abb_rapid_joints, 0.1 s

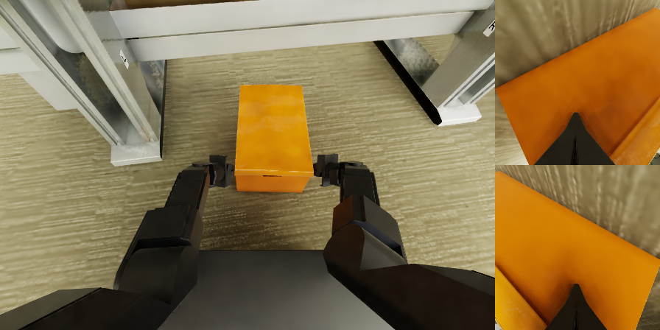R joints -24 -5 -36 -45 -52 -22 54, 601 -194 104, 54 52 -66, -78 1 -63, 0. L joints 20 5 5 45 83 26 -32, 601 71 98, 53 -54 -65, 78 1 63, 0. Torso joints 318. Base. Camera 220 25 777, 50 0 -87, 0 -100 0
T_ROB_R: MoveAbsJ [-24.2,-4.8,-35.7,-45.3,-51.6,-21.6,53.7], vmax, fine, tool0;
T_ROB_R: g_MoveTo 0.0;
T_ROB_L: MoveAbsJ [20.3,5.4,4.8,45.3,83.3,26.3,-32.0], vmax, fine, tool0;
T_ROB_L: g_MoveTo 0.0;
Set_torso [317.7];
Set_base [0.0,0.0,0.0];

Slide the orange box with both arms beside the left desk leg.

T_ROB_R: MoveAbsJ [-24.2,-4.8,-35.7,-45.2,-51.6,-21.5,53.7], vmax, fine, tool0;
T_ROB_L: MoveAbsJ [20.3,5.4,4.8,45.3,83.3,26.3,-31.9], vmax, fine, tool0;
Set_base [-0.5,10.0,1.0];
